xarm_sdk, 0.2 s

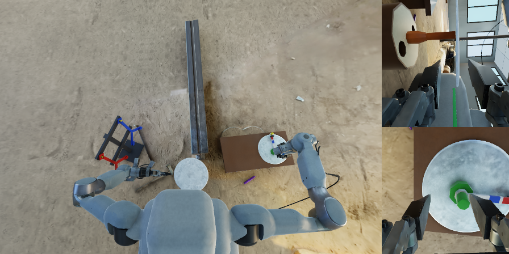R 373 -582 268, 4 1 -100, 97 24 4, 47. L 245 130 225, -5 -100 -3, -5 -3 100, 30. Camera 79 -26 1516, 36 1 -93, 0 -100 -1
right.set_servo_cartesian([372.7, -582.1, 268.2, 177.6, 0.2, 104.1])
right.set_gripper_position(397)
left.set_servo_cartesian([245.3, 129.6, 224.7, 91.9, -2.7, -3.2])
left.set_gripper_position(255)

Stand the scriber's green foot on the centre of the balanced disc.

right.set_servo_cartesian([402.3, -611.9, 258.5, 176.4, -2.0, 100.8])
right.set_gripper_position(399)
left.set_servo_cartesian([244.0, 124.9, 231.2, 90.0, -0.2, -2.2])
left.set_gripper_position(253)
